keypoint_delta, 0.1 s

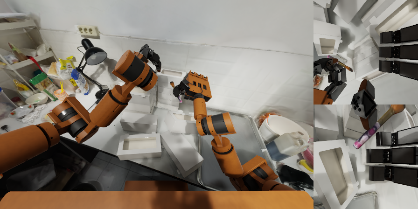R 135 414 514, -44 89 8, -78 -34 -53, 12, tips -134 -59 125, -125 -84 110, -87 -99 113, -68 -126 102. L -5 292 565, 78 63 6, -60 71 37, 46, tips -134 61 128, -140 112 128, -117 140 126, -90 163 115. Base. Head 0 45. Camera 708, 0 70 72, 100 0 0

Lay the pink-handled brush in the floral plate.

R492498499491495503498497508t500500500i500500500m500500500r500500500 L500501500501497499497503504t501500500i500500500m500500500r500500500 B500500500 E500500
